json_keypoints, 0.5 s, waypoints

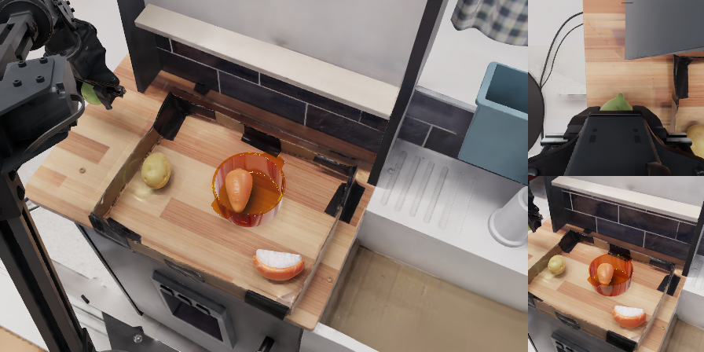R 294 236 195, 15 -1 -99, 2 -100 2, 32. Camera 2 -149 751, 44 23 -87, 46 -89 0
{"arm": {"points": [275.5, 237.2, 313.6, 293.0, 261.5, 194.5, 294.3, 209.9, 195.4]}}

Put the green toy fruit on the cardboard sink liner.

{"arm": {"points": [265.6, 173.6, 345.5, 281.7, 185.1, 226.7, 282.5, 165.1, 226.5]}}
